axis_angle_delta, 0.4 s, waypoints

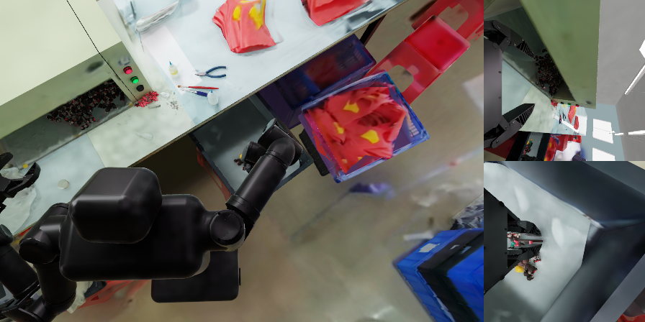R 282 -331 -273, 0 -1 -100, 36 93 -1, 19. L 261 451 196, 89 -34 -29, -36 -93 -1, 94. Camera 2 -260 1117, 24 -1 -97, -2 -100 0

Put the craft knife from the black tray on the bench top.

right position: 0.0 0.1 -1.4; rotation: 0.95 -0.14 -0.29 0.4; gripper: 1.7
